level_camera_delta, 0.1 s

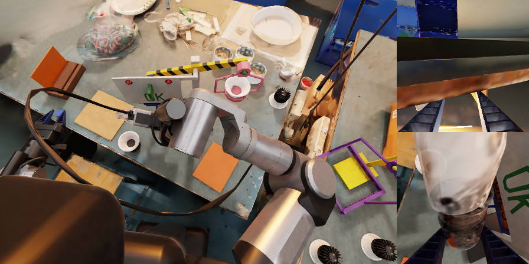R -106 579 243, -43 84 34, 17 -30 94, 49. L -592 742 365, 7 25 97, -100 0 7, 48. Camera 762, 0 94 35, 100 0 0

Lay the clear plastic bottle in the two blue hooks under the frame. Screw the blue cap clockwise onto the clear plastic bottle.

R500500500500500500488 L500510498516501500501
